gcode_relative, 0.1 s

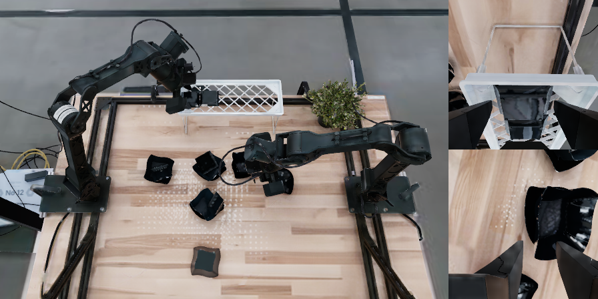R 58 -95 105, 15 33 -93, 95 23 23, 26. L 286 129 161, 1 -43 -90, 100 2 0, 70. Camera -303 10 1049, 41 0 -91, 0 -100 0

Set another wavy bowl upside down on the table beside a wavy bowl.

T1 G91 G1 X0.3 Y0.7 Z-0.7 A0.1 B0.0 C-0.2 S25.7
T2 G91 G1 X0.0 Y0.0 Z0.0 A0.0 B0.0 C0.0 S75.4
